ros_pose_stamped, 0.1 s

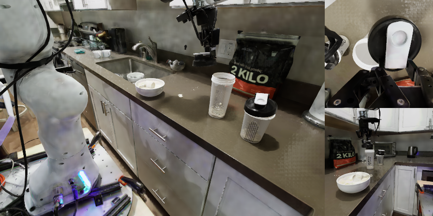R 580 -88 262, 10 -23 -97, 49 86 -15, 42. Camera -23 -491 408, 56 66 -50, 76 -65 0
pose: {position: {x: 0.5802, y: -0.0878, z: 0.2619}, orientation: {x: 0.248, y: 0.960, z: -0.099, w: 0.077}}
gripper: {position: 0.0419}

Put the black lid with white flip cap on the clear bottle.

pose: {position: {x: 0.6019, y: -0.1139, z: 0.2637}, orientation: {x: 0.249, y: 0.959, z: -0.121, w: 0.066}}
gripper: {position: 0.0014}
